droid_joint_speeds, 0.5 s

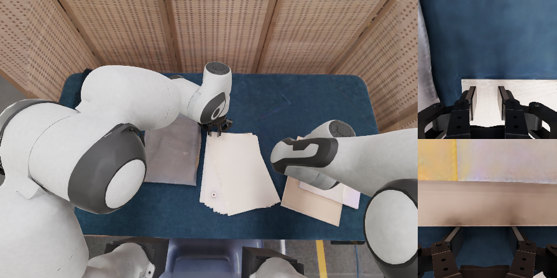R joints -17 14 9 -154 9 167 43, 402 -301 16, 1 8 -100, -97 26 1, 52. L joints -10 33 -15 -114 5 136 -74, 503 -3 25, -19 0 -98, 1 -100 0, 25. Camera 154 -17 858, 36 4 -93, 9 -100 -1

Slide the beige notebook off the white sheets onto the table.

[-0.04, 0.01, 0.01, 0.04, 0.00, -0.04, -0.04, 0.39, 0.00, -0.04, 0.00, 0.00, 0.01, -0.03, -0.01, 0.70]
